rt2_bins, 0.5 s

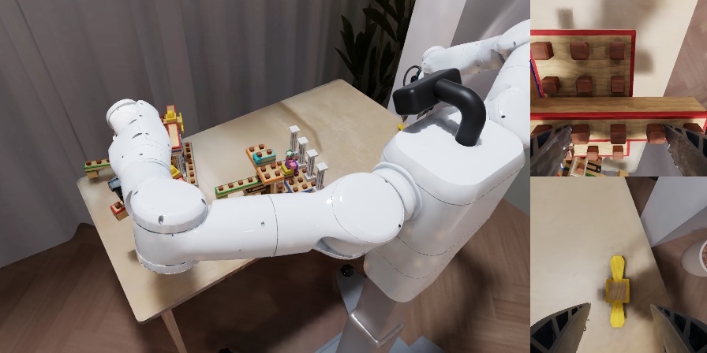R 404 -570 81, 24 -10 -97, -37 -93 0, 54. L 492 415 226, 25 8 -96, -15 99 4, 78. Camera -238 542 957, 57 -40 -71, -58 -82 0

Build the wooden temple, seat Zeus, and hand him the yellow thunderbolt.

0 128 128 128 128 128 128 95 125 85 153 126 127 117 149
